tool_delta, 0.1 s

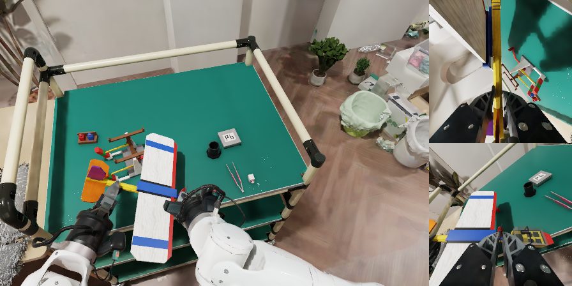R -67 653 304, -36 58 73, 86 51 1, 8. L -237 612 299, 18 18 97, -53 85 -5, 15. Camera 767, 1 82 58, 100 -1 0

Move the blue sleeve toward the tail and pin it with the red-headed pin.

R494501504500500500492 L501499500500501500485
